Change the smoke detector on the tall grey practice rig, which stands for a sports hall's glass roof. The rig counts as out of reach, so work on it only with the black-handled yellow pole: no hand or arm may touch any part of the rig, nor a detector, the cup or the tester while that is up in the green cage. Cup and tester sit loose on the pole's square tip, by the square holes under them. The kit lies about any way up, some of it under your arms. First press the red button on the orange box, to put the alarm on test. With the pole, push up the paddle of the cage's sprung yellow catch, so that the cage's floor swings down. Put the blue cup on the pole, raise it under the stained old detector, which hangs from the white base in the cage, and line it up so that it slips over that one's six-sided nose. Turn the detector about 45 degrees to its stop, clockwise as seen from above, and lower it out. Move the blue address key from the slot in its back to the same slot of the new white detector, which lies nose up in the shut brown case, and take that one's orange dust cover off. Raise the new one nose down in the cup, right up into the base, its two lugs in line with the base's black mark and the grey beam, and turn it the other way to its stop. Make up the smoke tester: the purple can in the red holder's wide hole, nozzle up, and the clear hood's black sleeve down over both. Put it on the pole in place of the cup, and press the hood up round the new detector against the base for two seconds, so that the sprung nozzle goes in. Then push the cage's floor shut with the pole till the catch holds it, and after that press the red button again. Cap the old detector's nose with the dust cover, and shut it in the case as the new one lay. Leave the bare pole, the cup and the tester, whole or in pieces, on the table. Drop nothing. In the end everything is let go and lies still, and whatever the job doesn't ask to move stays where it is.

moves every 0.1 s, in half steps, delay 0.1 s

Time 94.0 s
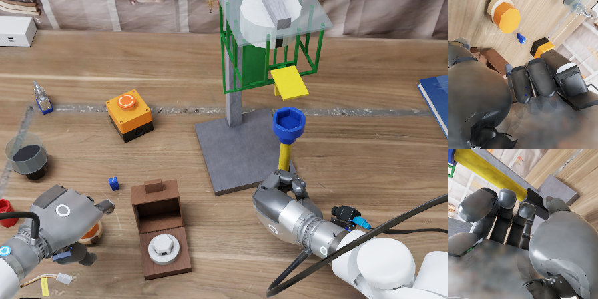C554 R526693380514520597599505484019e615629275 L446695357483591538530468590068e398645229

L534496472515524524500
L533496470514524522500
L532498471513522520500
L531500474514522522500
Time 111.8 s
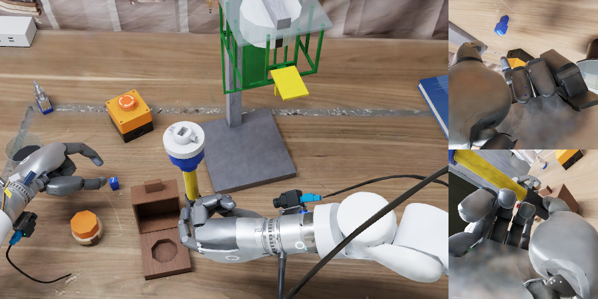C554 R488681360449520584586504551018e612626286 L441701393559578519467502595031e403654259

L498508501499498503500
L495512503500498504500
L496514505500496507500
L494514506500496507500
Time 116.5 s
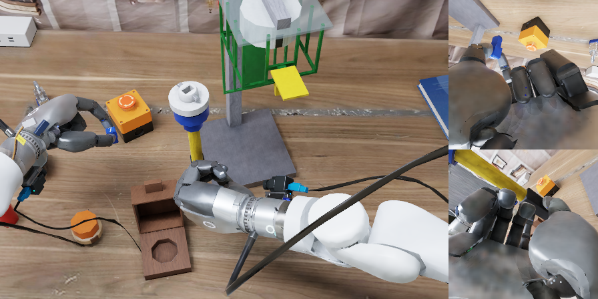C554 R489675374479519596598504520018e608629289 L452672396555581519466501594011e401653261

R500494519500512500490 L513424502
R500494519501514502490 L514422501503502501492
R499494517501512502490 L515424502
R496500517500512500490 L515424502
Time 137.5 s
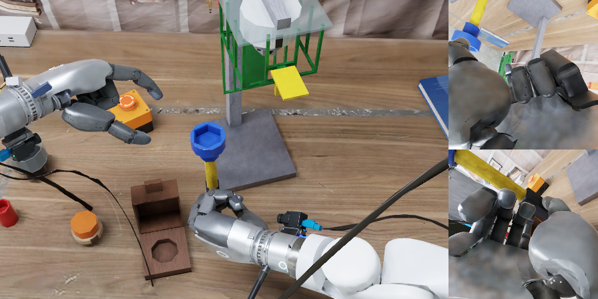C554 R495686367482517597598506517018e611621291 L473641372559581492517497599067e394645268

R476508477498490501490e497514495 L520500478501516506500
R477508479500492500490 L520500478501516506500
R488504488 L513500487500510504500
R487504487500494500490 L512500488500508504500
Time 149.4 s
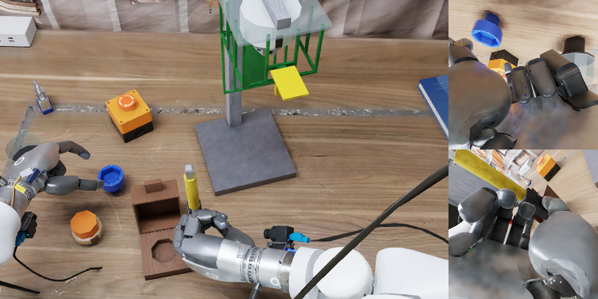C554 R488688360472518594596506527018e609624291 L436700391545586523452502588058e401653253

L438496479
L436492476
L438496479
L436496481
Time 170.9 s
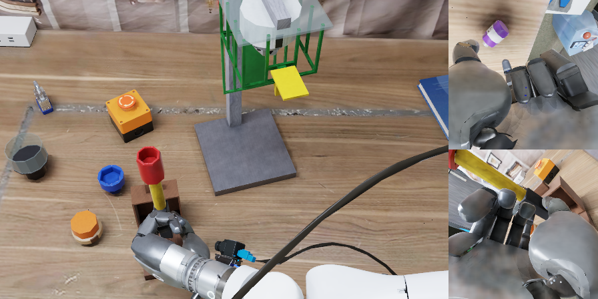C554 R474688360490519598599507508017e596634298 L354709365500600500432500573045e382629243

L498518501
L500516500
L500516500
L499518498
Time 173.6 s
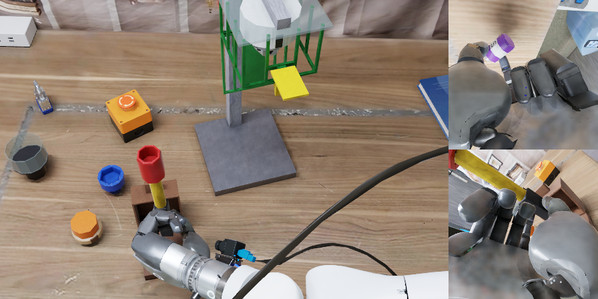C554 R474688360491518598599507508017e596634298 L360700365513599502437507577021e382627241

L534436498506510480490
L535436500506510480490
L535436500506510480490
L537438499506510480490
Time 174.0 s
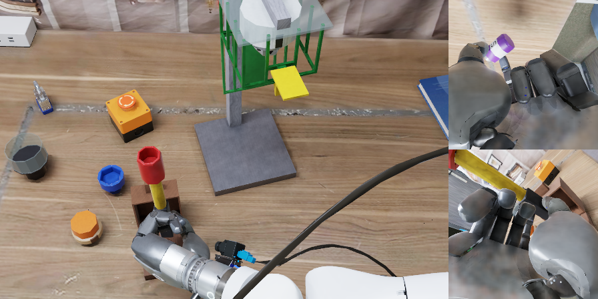C554 R474688360491518598599507508017e596635298 L368688365529596504444513582021e381626239

L536438497506510480490
L537436499506510480490
L533436501507510481490
L533436501507510481490
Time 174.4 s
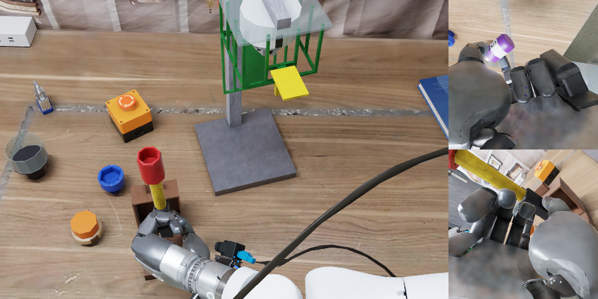C554 R474688360491518598599507508017e595635298 L377676364544590505453518587021e381626238

L535438500506508480490
L535440500506508480490
L537440499508510479490
L538436500508510479490
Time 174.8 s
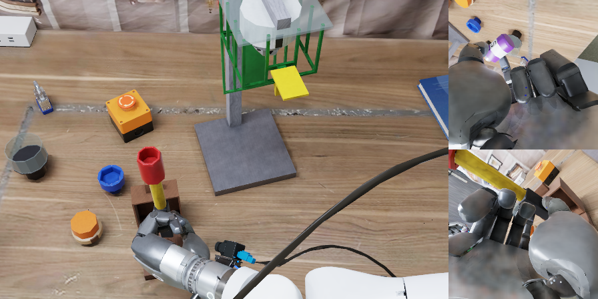C554 R474688360491518598599507508017e595635298 L385663364558581506462521590021e382627239

L533440501507508481490
L535440500509508480490
L539440499508508479490
L539442499508508479490
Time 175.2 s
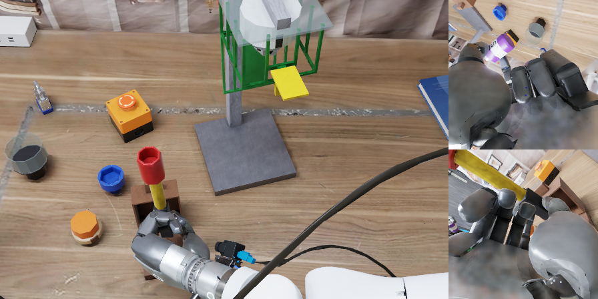C554 R474688360491518598599507508017e595635298 L392651364570571506471521593021e382628240

L544444499508510479490
L550448497508510479490
L553456498509508480490
L559464497506508480490
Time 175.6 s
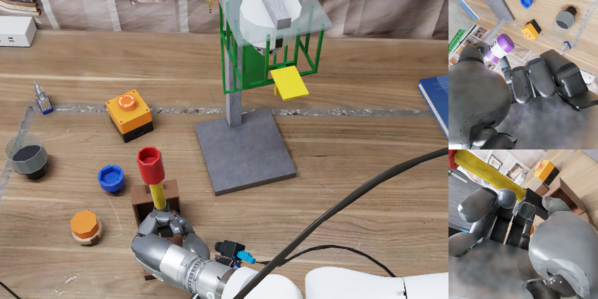C554 R474688360491518598599507508017e595635298 L401640363581559505480519596021e383630240

L566468497508508479490
L569470497508508479490
L573482497506508480490
L576490498507508481490
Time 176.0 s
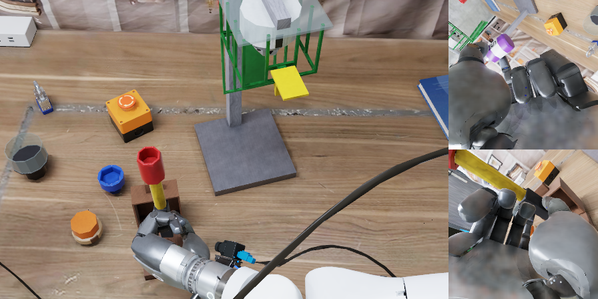C554 R474688360491518598599507508017e595635298 L414634363589545504487516598021e386635240

L580494496507508481490
L580498496506506482490
L580500496507506484490
L580502493507506484490
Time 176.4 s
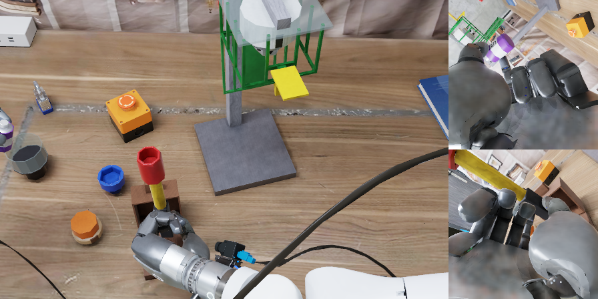C554 R474688360491518598599507508017e595635298 L428633363594534503492513599021e390640239

L581504495507506484490
L581504495506508482490
L581502495506508482490
L561502495504504488490
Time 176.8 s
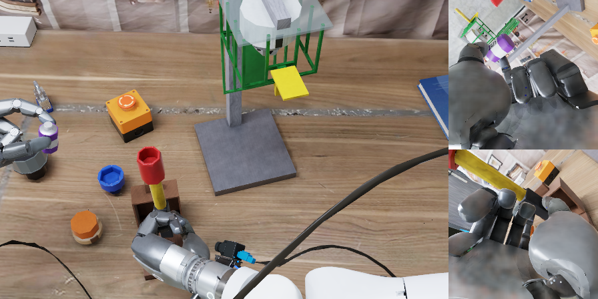C554 R474688360491518598599507508017e595635298 L443634362597522501497509600021e395646239

L543500494502504492490
L533498496503504493490
L534498498503502493490
L532498499503502493490
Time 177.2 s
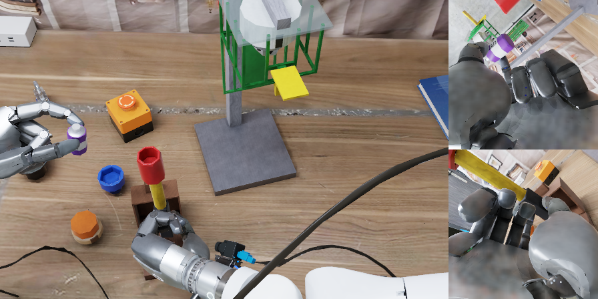C554 R474688360491518598599507508017e595635298 L452634362599517499500507600021e399650240

L533498496503504493490
L534498498503502493490
L532500499503502493490
L533498496504504491490
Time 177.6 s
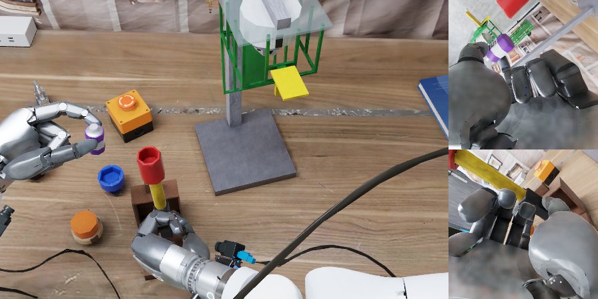C554 R474688360491518598599507508017e595635298 L458635362599512498501505600021e402652240

L531500497502502492490
L531504500501502494490
L531500497503502493490
L531498497503502493490
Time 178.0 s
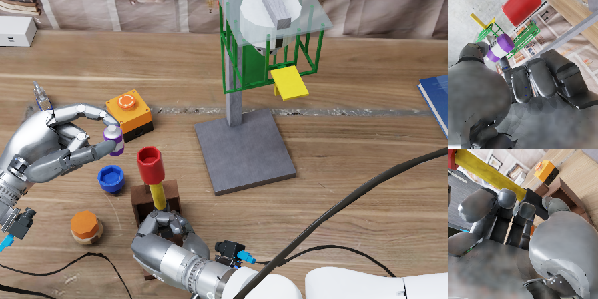C554 R474688360491518598599507508017e595635298 L464635361600508497503503600021e405655241

L529502498502502492490
L519500500
L517502501
L516502499501500497490
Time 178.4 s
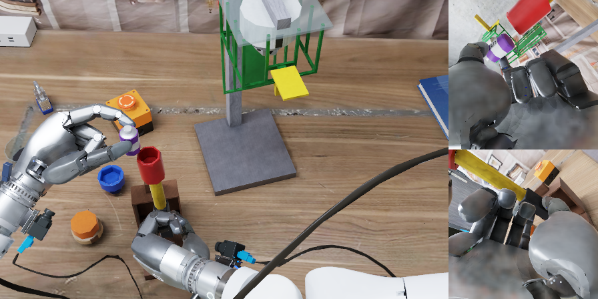C554 R474688360491518598599507508017e595635298 L469635361600504496504502600021e408657242

L518500498501502494490
L513498499
L512502500
L512504500501500497490
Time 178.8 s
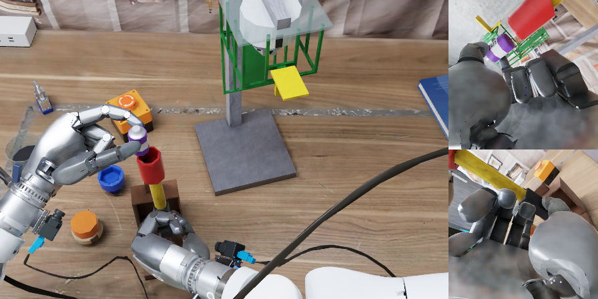C554 R474688360491518598599507508017e595635298 L472635361600502496504501600021e410658243

L513504499502502496490
L512504500
L507502500
hold
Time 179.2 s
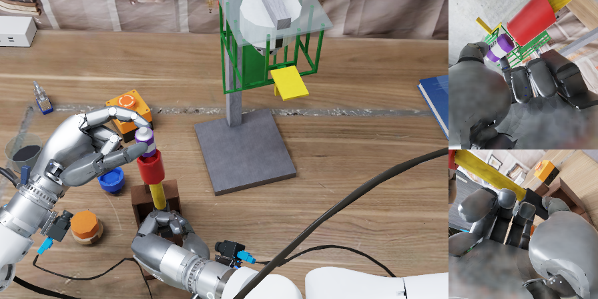C554 R474688360491518598599507508017e595635298 L474636361600500495505500600021e411659244

hold
hold
L498508501501500497490
L497514499
L498520501
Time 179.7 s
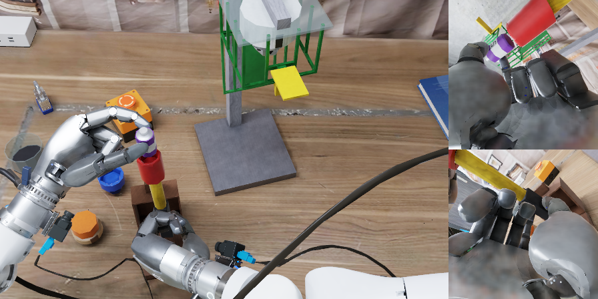C554 R474688360491518598599507508017e595635298 L474636361600499495505499600021e412659244

L500520500
L500518500
L502518499
L500514500
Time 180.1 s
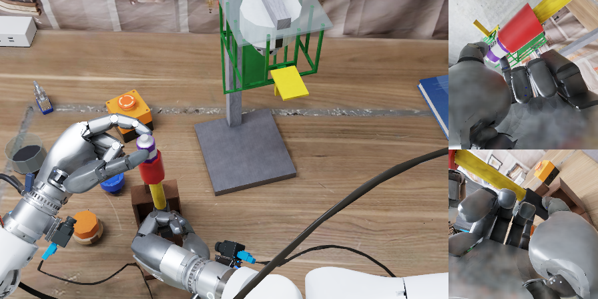C554 R474688360491518598599507508017e595635298 L473640361600499495505499600021e413660244

L500514500
L500514500
L502514499
L502508499
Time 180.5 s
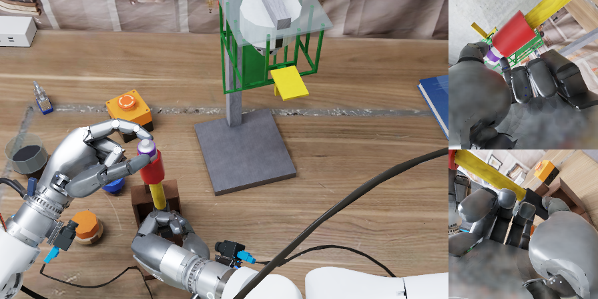C554 R474688360491518598599507508017e595635298 L473643361600499495505500600021e414660245

hold
hold
hold
L500500500500500500526
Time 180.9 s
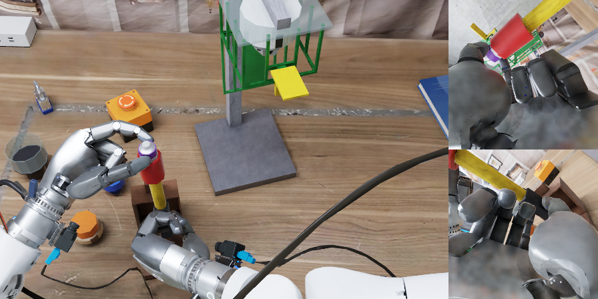C554 R474688360491518598599507508017e595635298 L474643361600499495505500600021e414661245

L500500500499500498526
L500500500500500500516
hold
hold
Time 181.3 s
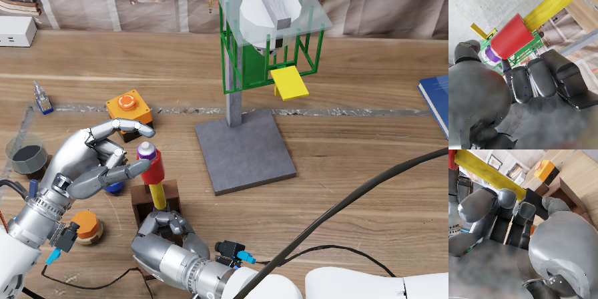C554 R474688360491518598599507508017e595635298 L474643361600499495505500600041e414661245

hold
L484500501
L468500501
L457500503
L457502503
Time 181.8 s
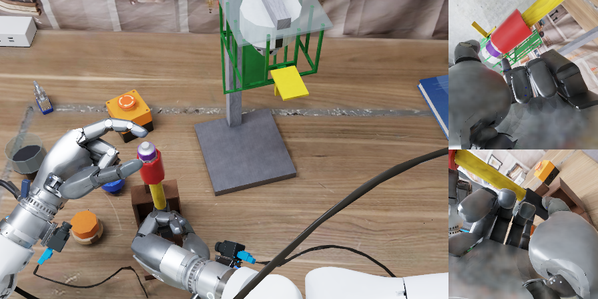C554 R474688360491518598599507508017e595635298 L470643361600498494506500600041e413660245

L469502503
L482502504
L471518513496496505540
L455534526493490511540
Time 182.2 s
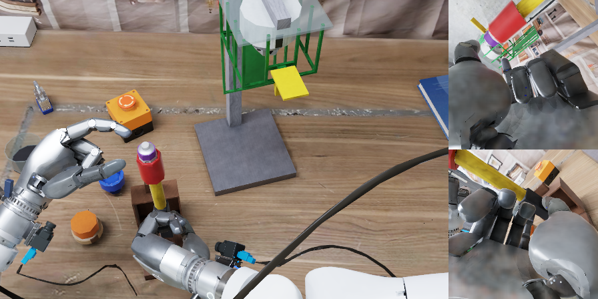C554 R474688360491518598599507508017e595635298 L464644362600499495505500600053e411659245

L443542533491486515526
L462526521495492510511
L462528519495492510505
L455536526494490513500
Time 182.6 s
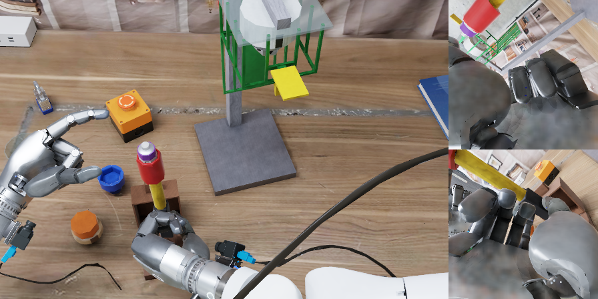C554 R474688360491518598599507508017e595635298 L456651366600508501498505600089e408657246

L442540531492486514500
L460524522495490510500
L462524521495492510500
L453534527494490513500
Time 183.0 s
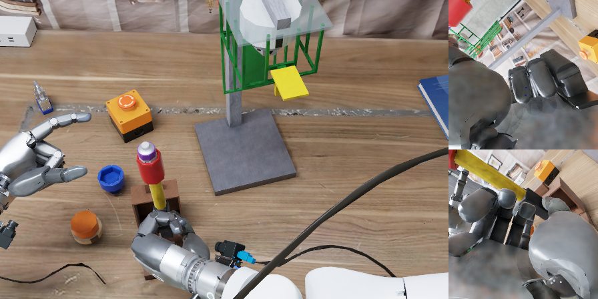C554 R474688360491518598599507508017e595635298 L448657371598517507491508599090e405656247

L443540533493486516500
L462524521496490509500
L463524520496490509500
L453534527495488515500
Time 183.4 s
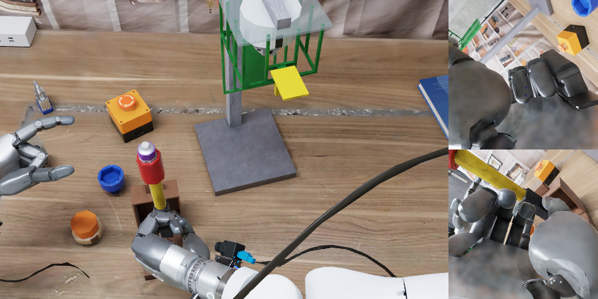C554 R474688360491518598599507508017e595635298 L439664376596526513484511598090e403655249

L443538533496486517500
L462522521496492509500
L463522520496492509500
L453532527498488515500
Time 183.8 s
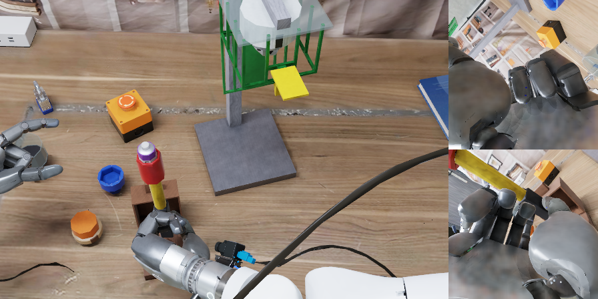C554 R474688360491518598599507508017e595635298 L431670381592535519476512596090e402654251

L443538533496486517500
L463522520496492509500
L463522523497490511500
L454534528498488515500
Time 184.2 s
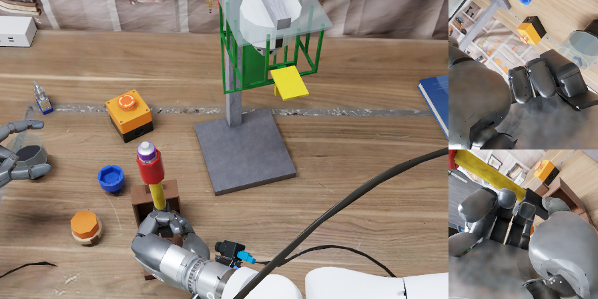C554 R474688360491518598599507508017e595635298 L423677385586545524468511594090e400653254

L444538532496486517500
L465524519499492510500
L480514513499494506500
L481516512500496507500e491492508
